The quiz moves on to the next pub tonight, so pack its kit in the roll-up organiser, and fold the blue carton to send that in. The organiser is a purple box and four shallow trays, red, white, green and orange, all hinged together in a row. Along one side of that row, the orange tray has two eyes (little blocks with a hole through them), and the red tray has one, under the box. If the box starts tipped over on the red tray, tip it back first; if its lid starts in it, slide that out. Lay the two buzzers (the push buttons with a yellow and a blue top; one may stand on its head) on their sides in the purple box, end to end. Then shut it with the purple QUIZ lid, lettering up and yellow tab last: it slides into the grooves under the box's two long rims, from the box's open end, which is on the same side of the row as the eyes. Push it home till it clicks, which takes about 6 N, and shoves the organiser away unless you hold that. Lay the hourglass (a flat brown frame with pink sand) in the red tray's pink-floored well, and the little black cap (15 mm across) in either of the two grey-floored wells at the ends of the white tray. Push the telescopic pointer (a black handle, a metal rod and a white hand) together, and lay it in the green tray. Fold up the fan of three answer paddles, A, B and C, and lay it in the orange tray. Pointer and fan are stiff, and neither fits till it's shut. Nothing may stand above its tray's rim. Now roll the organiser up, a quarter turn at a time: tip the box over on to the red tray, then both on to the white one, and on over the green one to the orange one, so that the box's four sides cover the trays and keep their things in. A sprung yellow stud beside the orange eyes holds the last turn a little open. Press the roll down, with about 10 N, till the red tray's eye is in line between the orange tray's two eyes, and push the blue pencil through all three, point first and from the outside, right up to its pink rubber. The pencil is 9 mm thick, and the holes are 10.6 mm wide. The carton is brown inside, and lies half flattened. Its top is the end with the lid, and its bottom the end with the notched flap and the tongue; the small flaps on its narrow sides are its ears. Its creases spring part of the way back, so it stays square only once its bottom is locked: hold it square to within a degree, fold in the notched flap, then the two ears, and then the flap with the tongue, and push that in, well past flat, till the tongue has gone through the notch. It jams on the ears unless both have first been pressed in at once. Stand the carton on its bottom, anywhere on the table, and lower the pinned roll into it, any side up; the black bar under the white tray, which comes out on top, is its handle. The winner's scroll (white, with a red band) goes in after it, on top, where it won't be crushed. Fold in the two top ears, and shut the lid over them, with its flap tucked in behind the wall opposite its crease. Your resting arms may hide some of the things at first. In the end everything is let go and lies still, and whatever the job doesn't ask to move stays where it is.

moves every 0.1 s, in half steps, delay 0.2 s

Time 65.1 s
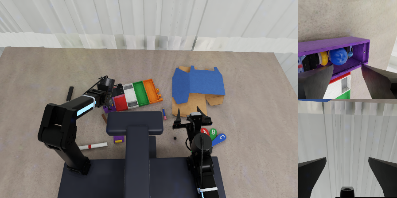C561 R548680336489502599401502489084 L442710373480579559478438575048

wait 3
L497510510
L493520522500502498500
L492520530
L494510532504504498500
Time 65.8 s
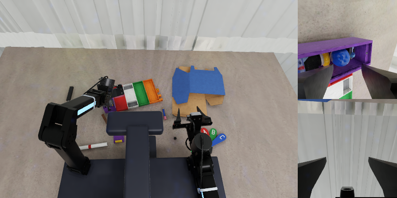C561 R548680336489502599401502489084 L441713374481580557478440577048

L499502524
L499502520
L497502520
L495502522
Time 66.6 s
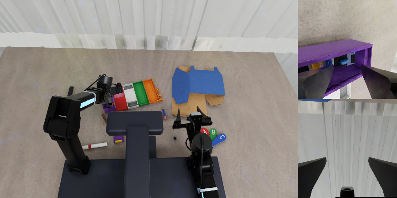C561 R548680336489502599401502489084 L439716379482580558479440577048

L499502512
L502498508
L502496506
L502496506
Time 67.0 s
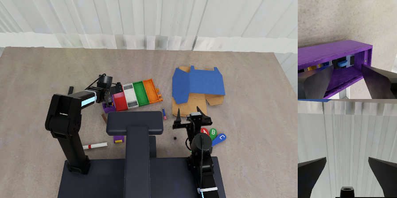C561 R548680336489502599401502489084 L439718381482580558479440577048

L502496506
L502496504
L502498504
hold
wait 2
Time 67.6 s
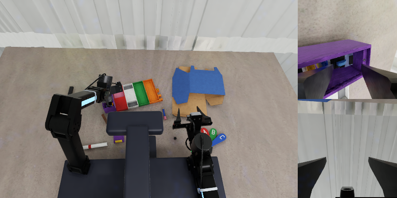C561 R548680336489502599401502489084 L439717382482579558479439576048

hold
R498486542 L507464476496502498500
R495474584498498500500 L515430453494502496500
R490474564500482492500 L529446416483510481500
R484480527501466486500 L537490388468516468500
R477534485483450475491 L540528370458518463494
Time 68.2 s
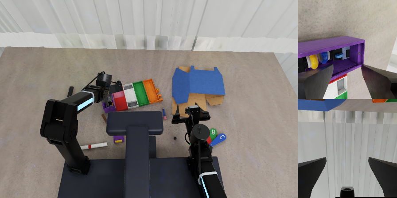C561 R548683345489511599401502489084 L441709377486580558479440577048

R474568462472440470491 L542534370460518464494
R471580448468436468485 L544538374464516464493
R471580444470434468490 L543540376466516466500
R473580442472434468485 L543542378470516468494
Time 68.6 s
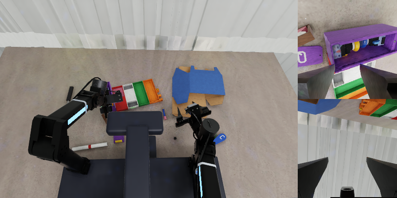C561 R547690343465525590409512461074 L449711355510591540478463590042

R475580442472434468490 L541544380472514470500
R476578440472434468485 L543544382476514472495
R479576441472434468490 L543544384477512475500
R483578441472434468486 L543544388479510475500
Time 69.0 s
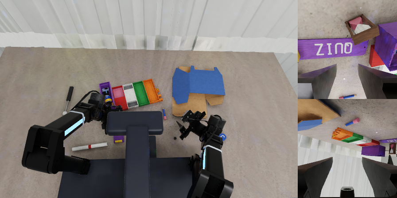C561 R543706333442552563433514427056 L456720333531593521481485597035

R485580441472436468491 L543542390479508477500
R488582439472436468491 L528524432487504483500
R489580441470438468495 L514506475494500492500
R494548464481460481500 L504498498
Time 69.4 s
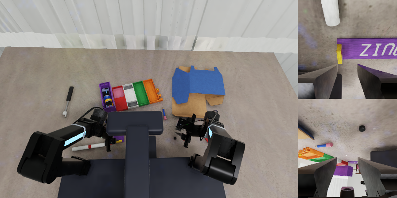C561 R540722323437573526470507405040 L463728313544590506487499599033

R499516484492484492500 L500498496
R498498496 L500498494
R498496496 L500498494
R496496496 L500500494
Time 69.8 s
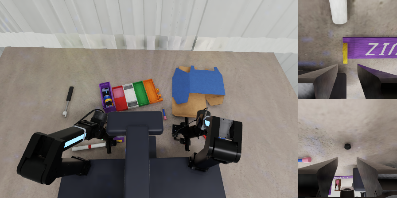C561 R540730317444582505492500400037 L464729312546589506487500599033

R496496496 L500502494
R496496498
hold
hold
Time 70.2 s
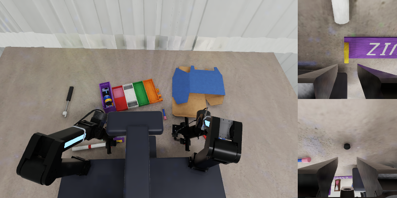C561 R540730317444582504492500400037 L464729311546589506487501599033

hold
R500514502 L498514500
R502530502 L494530500
R504538502 L496536502
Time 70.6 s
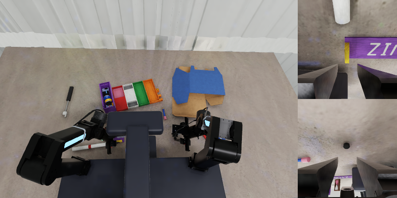C561 R539730316443582504492499400037 L464729311546589505487501599033

R502538502 L500534506
R502524502502500500464 L502518508506500498467
R502510502502500500464 L502506508506500498467
R500502502502500500477 L502500508504500500481
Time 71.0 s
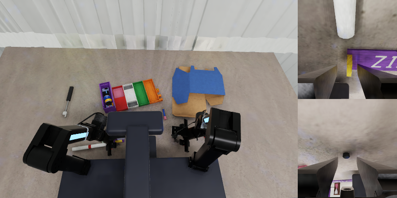C561 R540736316443582503492498400030 L463735310546589504486503599026

R500502500500500502488 L500500504502502500493
R500502500500500502488 L500500502502502500493
R500502500500500500488 L498500502502500500493
R487476511500498498490 L498470498
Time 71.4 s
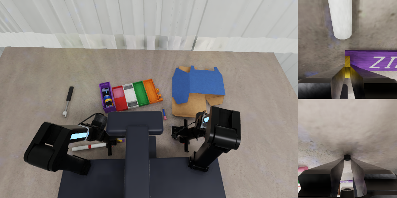C561 R540737317442581504492499400013 L464735311546588506486501599008

R475450523500496498490 L498440494
R458458538498494500490 L496434492498496502493
R445482541496494502490 L493444488494492502493
R443496545496494502490 L491452487492490502493
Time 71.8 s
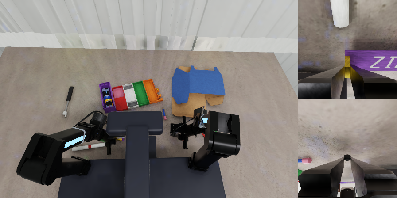C561 R535730321443582503496501400013 L464727311547588508486498599008

R443496551498496502490 L488452493494486502493
R441494553500496500490 L488450497494484502493
R443494551500494500490 L488452499494482502493
R443496553500494500490 L488462507494488502493
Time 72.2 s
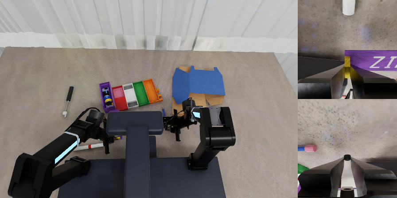C561 R524730330443582498502499400013 L463717310547588509479502598008

R445498553498494500490 L487474515494492502493
R445498551500494500490 L489478519496496500493
R445498551500494500490 L495486512
R443498549498494500490 L500492504
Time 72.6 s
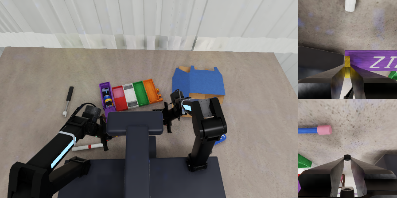C561 R514729338442582496507500400013 L461712312546588509472505596008

R445498549498494498490
R445500549498494498490 L500496502
R445500549498492498490 L502496504
R447502547498492498490 L502496504
